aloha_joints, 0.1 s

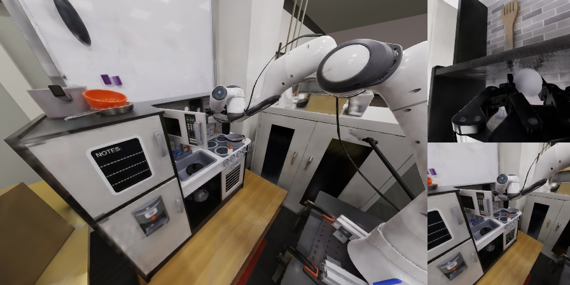R joints -19 41 20 -77 -86 145 90, 879 -134 224, 68 -52 -51, 61 80 -1, 35. Camera 227 451 464, 67 -57 -48, -67 -74 -4
[-0.329, 0.724, 0.343, -1.341, -1.509, 2.527, 1.572, 0.39]

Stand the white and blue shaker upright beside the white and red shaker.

[-0.332, 0.714, 0.347, -1.353, -1.496, 2.518, 1.569, 0.00]
